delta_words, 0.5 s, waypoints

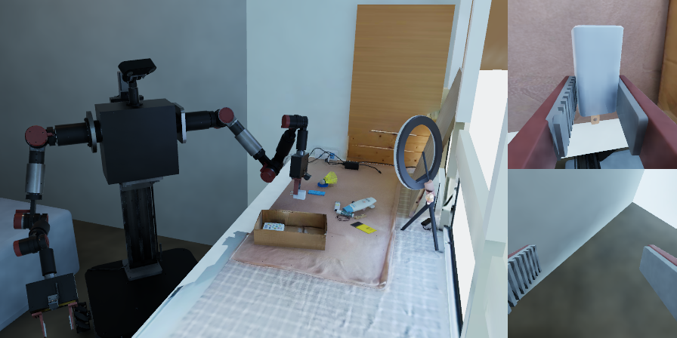R -600 934 1120, 33 68 -66, -91 3 -42, 70. L 182 737 1749, -8 99 -14, -33 -16 -93, 25. Base. Head 28 46. Camera 843, 0 34 94, 100 0 0

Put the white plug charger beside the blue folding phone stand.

R right 0 tipaway 0 L right 69 down 40 away 101 tipaway 5 tipright 3 close 11
